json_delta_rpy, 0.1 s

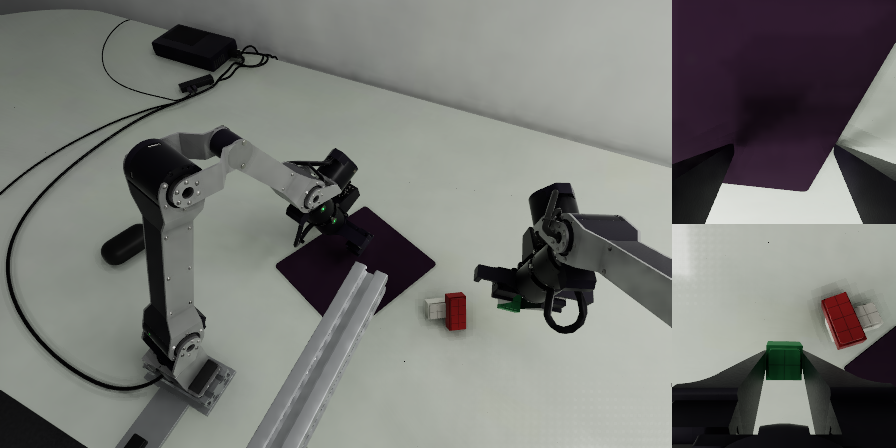R 321 -146 98, 17 10 -98, -23 97 6, 31. L 375 185 16, 39 -17 -90, 27 96 -6, 88. Camera -106 -38 718, 56 28 -78, 45 -89 0

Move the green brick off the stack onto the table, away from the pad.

{"right": {"position": {"x": 8.4, "y": -7.3, "z": -15.9}, "rotation": {"roll": -1.7, "pitch": 6.2, "yaw": -5.0}, "grip": 0.23}}
